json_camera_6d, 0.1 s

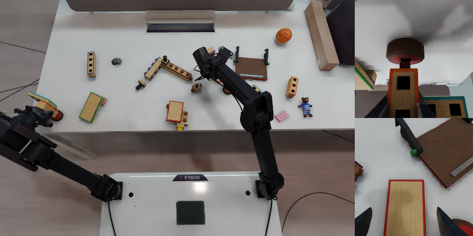R 202 -229 1001, 46 -22 86, 76 61 -24, 81. L -546 -29 905, 26 -35 90, -92 -37 13, 31. Camera 907, 1 -36 -93
{"right": {"position": [0.202, -0.229, 1.001], "rotation": [0.471, -0.760, -0.447, 0.756, 0.609, -0.240], "gripper": 0.081}, "left": {"position": [-0.546, -0.029, 0.905], "rotation": [-0.286, 0.862, 0.417, -0.922, -0.367, 0.126], "gripper": 0.031}}

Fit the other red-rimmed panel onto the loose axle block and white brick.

{"right": {"position": [0.206, -0.235, 1.006], "rotation": [0.472, -0.749, -0.465, 0.751, 0.618, -0.233], "gripper": 0.081}, "left": {"position": [-0.546, -0.029, 0.905], "rotation": [-0.287, 0.862, 0.417, -0.922, -0.367, 0.126], "gripper": 0.000}}
